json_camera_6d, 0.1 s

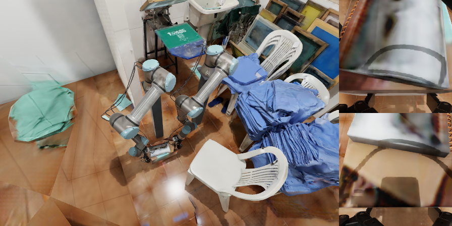R 56 344 1782, -35 63 70, -42 -77 49, 88. L -211 443 1712, 35 36 86, 41 77 -49, 88. Camera 999, 0 -56 -83
{"right": {"position": [0.056, 0.344, 1.782], "rotation": [-0.839, 0.121, -0.530, -0.417, -0.768, 0.486], "gripper": 0.088}, "left": {"position": [-0.211, 0.443, 1.712], "rotation": [0.842, -0.525, -0.125, 0.408, 0.770, -0.492], "gripper": 0.088}}

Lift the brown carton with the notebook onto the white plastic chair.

{"right": {"position": [0.058, 0.337, 1.759], "rotation": [-0.833, 0.117, -0.541, -0.423, -0.765, 0.485], "gripper": 0.088}, "left": {"position": [-0.199, 0.437, 1.693], "rotation": [0.835, -0.536, -0.124, 0.422, 0.768, -0.482], "gripper": 0.088}}
